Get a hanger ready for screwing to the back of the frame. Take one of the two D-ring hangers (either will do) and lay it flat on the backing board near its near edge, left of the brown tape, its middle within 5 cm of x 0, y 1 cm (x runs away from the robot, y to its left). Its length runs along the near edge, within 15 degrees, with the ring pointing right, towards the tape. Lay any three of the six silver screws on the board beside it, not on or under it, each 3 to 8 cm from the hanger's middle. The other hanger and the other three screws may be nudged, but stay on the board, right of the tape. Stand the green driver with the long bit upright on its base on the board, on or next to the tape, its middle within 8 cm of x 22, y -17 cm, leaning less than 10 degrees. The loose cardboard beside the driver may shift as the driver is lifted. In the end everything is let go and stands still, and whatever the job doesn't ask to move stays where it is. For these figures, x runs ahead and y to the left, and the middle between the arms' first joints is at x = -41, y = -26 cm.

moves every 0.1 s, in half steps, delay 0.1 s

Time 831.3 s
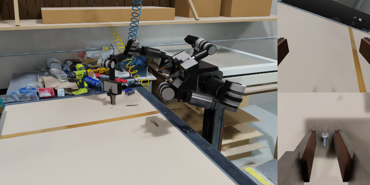C520 R457686704500600500419500558018e485604782 L534590571412535468457471585074e545626601

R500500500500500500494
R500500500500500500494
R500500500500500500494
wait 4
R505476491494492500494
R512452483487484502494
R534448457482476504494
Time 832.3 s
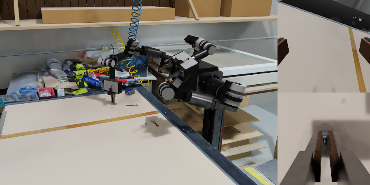C520 R458683702500600496416502555006e485602783 L534590571412535468457471585074e545626601

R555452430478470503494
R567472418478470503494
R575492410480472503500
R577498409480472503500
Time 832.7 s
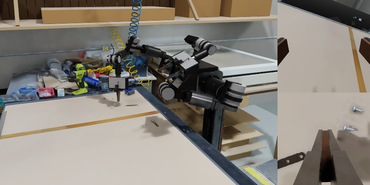C520 R470675686500598480406507534000e486599784 L534590571412535468457471585074e545626601

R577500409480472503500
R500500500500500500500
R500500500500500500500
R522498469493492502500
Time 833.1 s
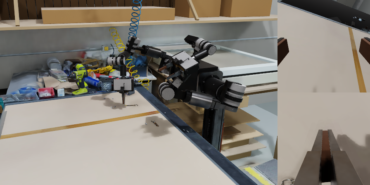C520 R479675676501596472403508523000e487600781 L534590571412535468457471585074e545626601

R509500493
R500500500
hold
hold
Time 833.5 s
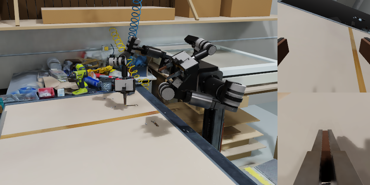C520 R481675673501595470402508521000e488601779 L534590571412535468457471585074e545626601

hold
R483494513505478504518
R467490527511458506518
R465494528513454507507
R464498530514450509500
R462502529514450509500
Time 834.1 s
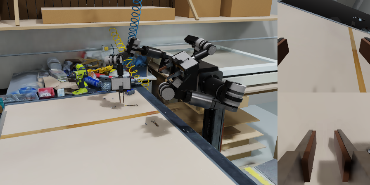C520 R475673678504597478400503494018e488602777 L534590571412535468457471585074e545626601

R462506529514452507500
R464512530514452507500
R462514529512450508500
R465518528512452508500
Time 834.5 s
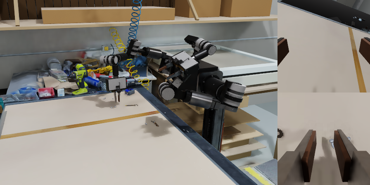C520 R465675686503600492413499451018e490604771 L534590571412535468457471585074e545626601

R465522528514454507500
R482512515508476503500
hold
hold
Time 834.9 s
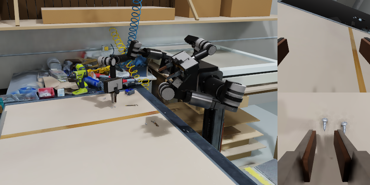C520 R460678691500600500427500431018e491606768 L534590571412535468457471585074e545626601

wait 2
R504518495
R505534491
R506534494
R506530496
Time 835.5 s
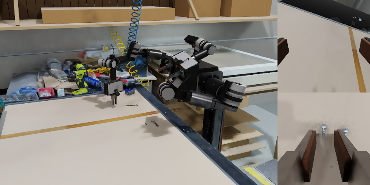C520 R461682690500600499427500431018e491608768 L534590571412535468457471585074e545626601

R503522497
R503514499
R500506500
hold
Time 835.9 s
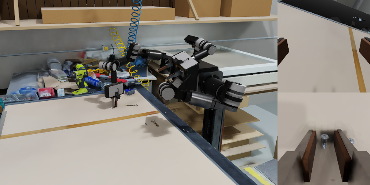C520 R462686689501600499427500431018e490610768 L534590571412535468457471585074e545626601

hold
hold
R500500500500500500482
R500500500500500500482
R500500500500500500494
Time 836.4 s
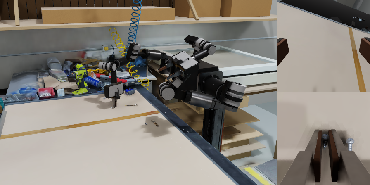C520 R461687689501600499427500431006e490610768 L534590571412535468457471585074e545626601

R500500500500500500494
R500500500500500500494
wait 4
R506476494494504498494
R514454486489506494494
R538450458483510490494
R560452434478516486494
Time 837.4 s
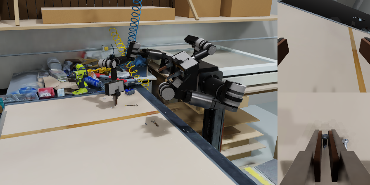C520 R465680686504600493425498434006e490608769 L534590571412535468457471585074e545626601

R572472424479516486494
R579490416481514489494
R582498413481512489494
R584500413479512486494
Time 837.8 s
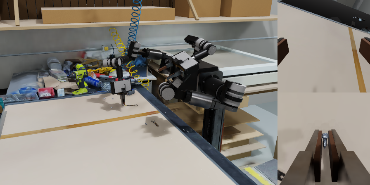C520 R480675668512596476417496444006e491608767 L534590571412535468457471585074e545626601

R584500413479514486494
R583500415479514486494
R583500415481512487494
R581500414483512488494
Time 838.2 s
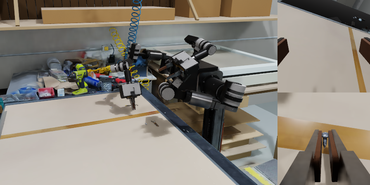C520 R499675648518589459411496454006e493612763 L534590571412535468457471585074e545626601

R580510418481512489494
R576518425481512489495
R555528447485510488494
R535536466488508492494
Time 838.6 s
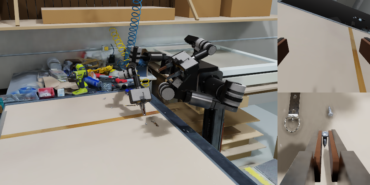C520 R515677631521580444407498464006e496618757 L534590571412535468457471585074e545626601

R516530485495504496494
R508522496
R503512497e496518499
Re496514501
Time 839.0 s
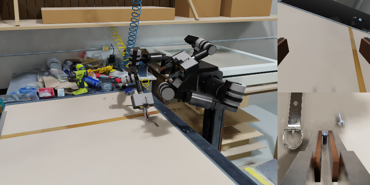C520 R518683627521578441406500466006e496622756 L534590571412535468457471585074e545626601

hold
hold
hold
R493474508498502499514
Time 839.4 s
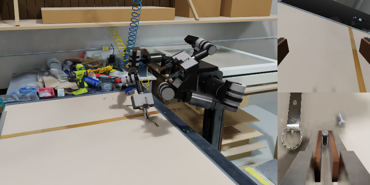C520 R519683627521578441406500466006e496623756 L534590571412535468457471585074e545626601

R486448514498500499513
R457444538509492505500
R432446561517484512500
R418466570518482515500
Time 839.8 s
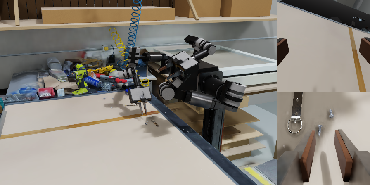C520 R512674634522581446408499461019e494618759 L534590571412535468457471585074e545626601

R410490578520480516500
R409498582520478516500
R407498582520478516500
R407498583522480516500
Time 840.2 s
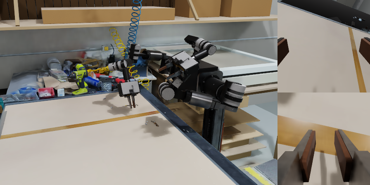C520 R492671652519591463416495446019e494612761 L534590571412535468457471585074e545626601

R409500582521480518500
R407500582521478518500
R407500582522480516500
R413510577520480516500
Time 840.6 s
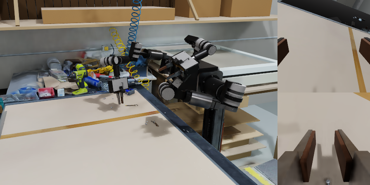C520 R471671671511598482427496431019e495609761 L534590571412535468457471585074e545626601

R418522575520480516500
R439530557519484513500
R459534536516486510500
R481520517507492505500
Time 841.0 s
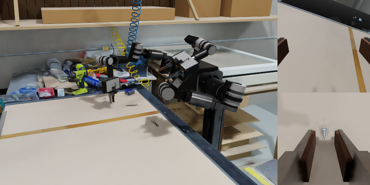C520 R456677686501600498438499421019e496610760 L534590571412535468457471585074e545626601

R497504503e494502504
hold
hold
hold
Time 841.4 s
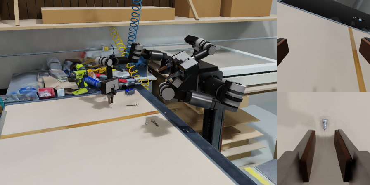C520 R454678687500600499440500420019e496611759 L534590571412535468457471585074e545626601

R503516497
R506532494
R506532494
R506530496
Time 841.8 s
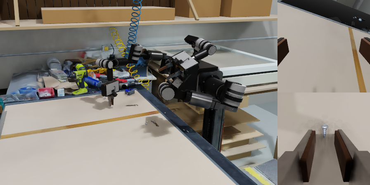C520 R455682686500600499440500420019e495613760 L534590571412535468457471585074e545626601

R503522497
R500512500
R500506500
hold
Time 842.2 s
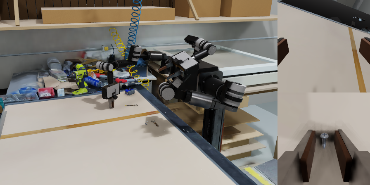C520 R456686685500600499440500420019e494615760 L534590571412535468457471585074e545626601

hold
hold
R500500500500500500481
R500500500500500500481
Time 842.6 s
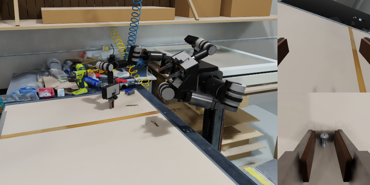C520 R456687685500600499440500420019e494615760 L534590571412535468457471585074e545626601

R500500500500500500494
R500500500500500500494
R500500500500500500494
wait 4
R508476494495504496494
R519452490491510495494
R547448470488514492494
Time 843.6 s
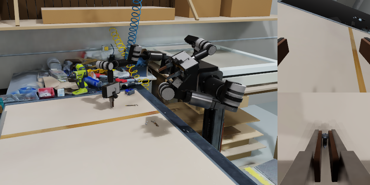C520 R457683685502600497438499422006e494613761 L534590571412535468457471585074e545626601

R572452453483518488494
R586472444483518488494
R596492439485516488494
R601498438485516488494
